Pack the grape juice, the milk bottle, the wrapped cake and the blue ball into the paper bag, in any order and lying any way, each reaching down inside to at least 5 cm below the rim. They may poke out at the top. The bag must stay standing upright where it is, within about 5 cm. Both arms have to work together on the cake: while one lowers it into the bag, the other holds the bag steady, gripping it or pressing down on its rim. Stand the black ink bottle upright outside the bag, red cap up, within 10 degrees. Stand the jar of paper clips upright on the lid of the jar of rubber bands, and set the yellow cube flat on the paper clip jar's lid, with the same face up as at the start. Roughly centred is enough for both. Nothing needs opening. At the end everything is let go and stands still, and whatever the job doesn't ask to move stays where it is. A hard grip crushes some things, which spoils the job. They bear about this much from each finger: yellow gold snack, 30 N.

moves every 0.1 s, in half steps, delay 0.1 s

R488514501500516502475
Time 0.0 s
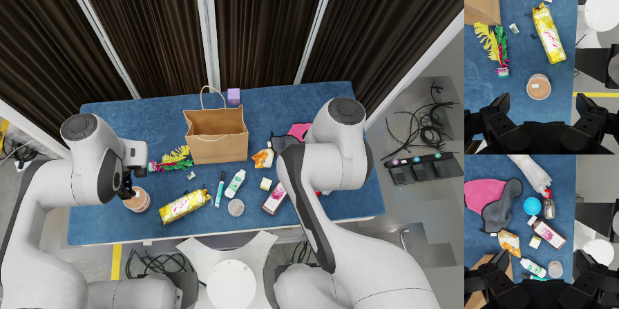C569 R554716326499600501507501400085e561633206 L428718315500600499509499400085e437633198

R476526502498532504475
R451552503495560510477
R431576505493582513492
R421596506488596515500
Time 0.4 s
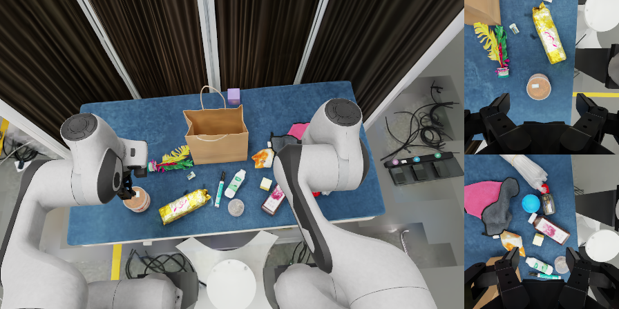C569 R549719326496600502485501401060e560632208 L428718315500600499509499400085e437633198

R421604508484604515500
R421606508482606514500
R423604508480608514500
R423602508479608512500
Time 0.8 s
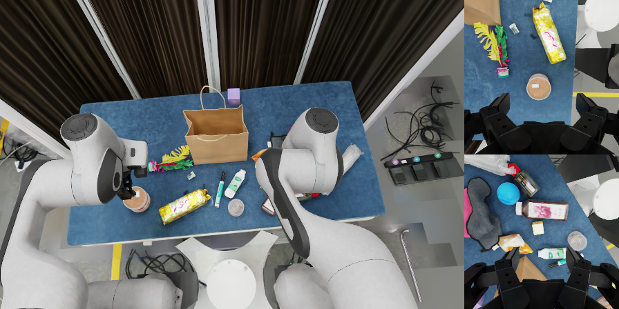C569 R536732327489599500437493422060e556629216 L428718315500600499509499400085e437633198

R423600508477608512500
R421600508475606512500
R421600510475606512500
R421600510471606511500
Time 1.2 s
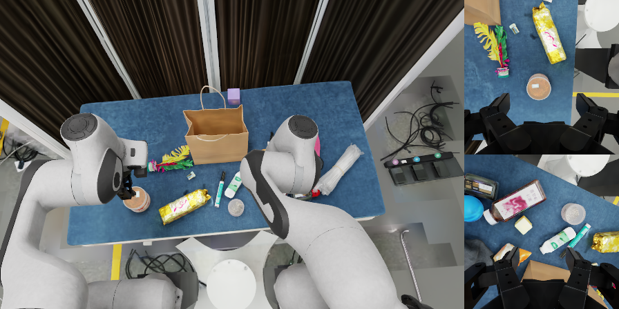C569 R524745328482598498407483467060e552626228 L428718315500600499509499400085e437633198

R421602508469606511500
R421600508467604511500
R418598512467602513500
R430602515471584511500
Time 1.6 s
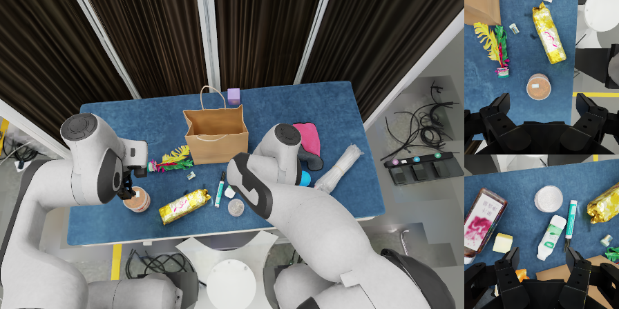C569 R511760329475597496406477526060e550625245 L428718315500600499509499400085e437633198

R442606514475566510500
R463596512483542506500
R473582507487526505500
R481554506491514505500
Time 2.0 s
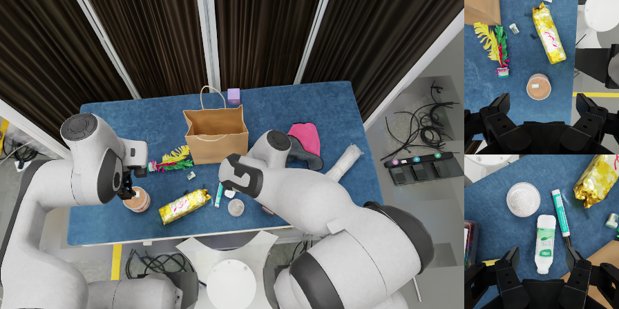C569 R507772330473596494413478545060e550627258 L428718315500600499509499400085e437633198

R483530504494510503500
R485512505498506504500
R489504505498506504500
R492502503498506502500
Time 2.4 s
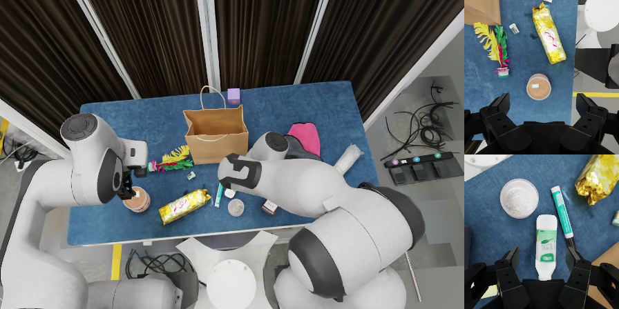C569 R506775330472596493414478547060e550628265 L428718315500600499509499400085e437633198

R492504501498506502500
R492504499
R494504499
R496504500
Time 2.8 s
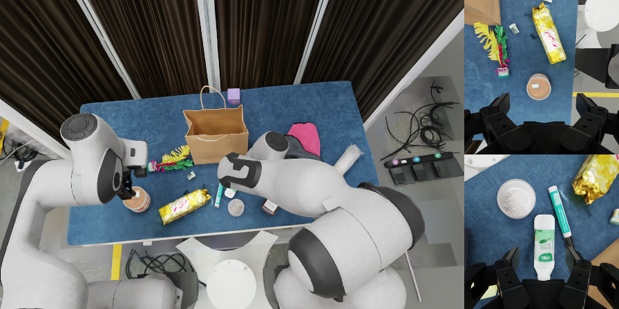C569 R506775330471595493416478549060e550628265 L428718315500600499509499400085e437633198

R498504500
hold
hold
hold
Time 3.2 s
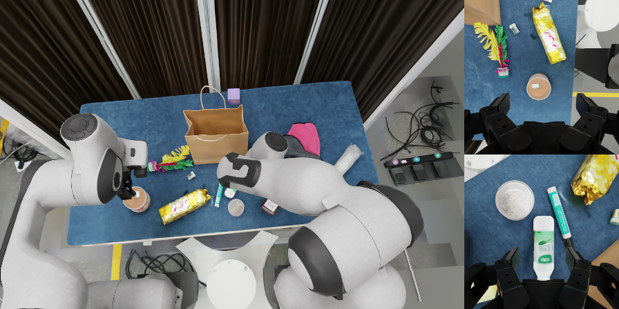C569 R505776330471595493416478550060e550628266 L428718315500600499509499400085e437633198

hold
hold
R494522497
R487546493
R481566488
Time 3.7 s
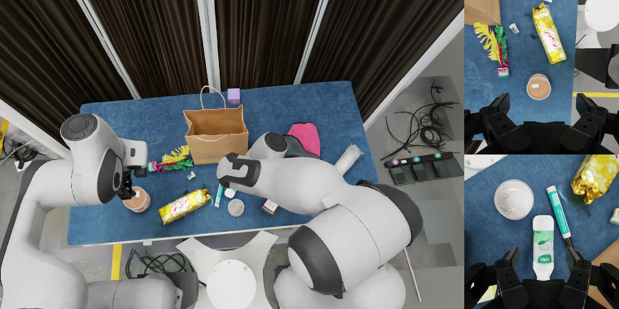C569 R505777330471595494416478550060e549629269 L428718315500600499509499400085e437633198

R477582486
R479576488
R481564494
R486540499500494502500
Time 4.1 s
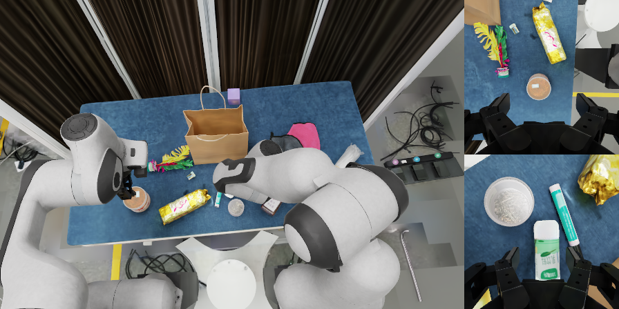C569 R503787328471596493417479552060e549633278 L428718315500600499509499400085e437633198

R490520503502494502500
R494506503504494502500
R496498504504492500500
R498496500504492500500e487496491
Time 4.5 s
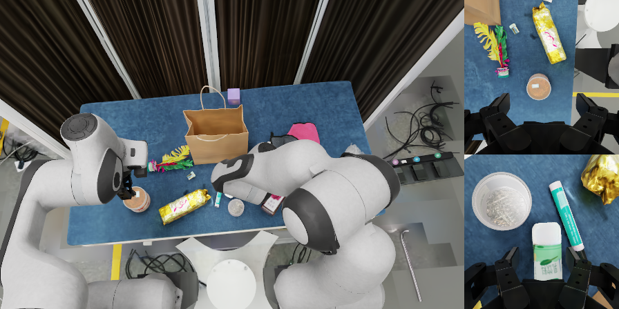C569 R501790328470595493418478553060e549636283 L428718315500600499509499400085e437633198

R500498500504492500500
R502496500502494500460
R504494500502496498460
R506494501500498500460
